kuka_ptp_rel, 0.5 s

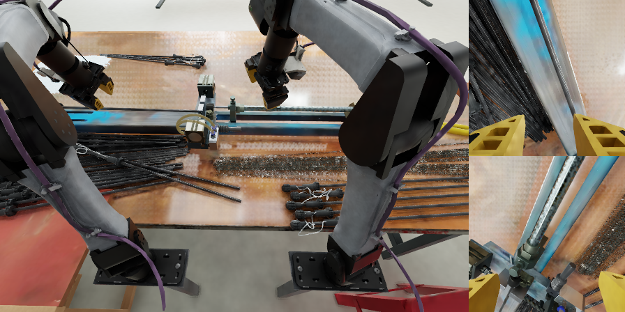R joints 24 111 116 -76 1 87, 394 -57 215, 30 12 -95, -84 -43 -33, 76. L joints 25 108 106 -70 8 -46, 392 390 191, 34 0 -94, 88 -35 32, 37. Camera -82 1 551, 60 2 -80, 2 -100 -1

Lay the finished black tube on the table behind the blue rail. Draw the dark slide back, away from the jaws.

R: PTP_REL {A1 2.75, A2 12.21, A3 9.16, A4 0.84, A5 -2.71, A6 16.06}
R: GRIP(75.2)
L: PTP_REL {A1 0.07, A2 11.09, A3 6.86, A4 0.21, A5 -1.59, A6 -9.91}
L: GRIP(35.4)
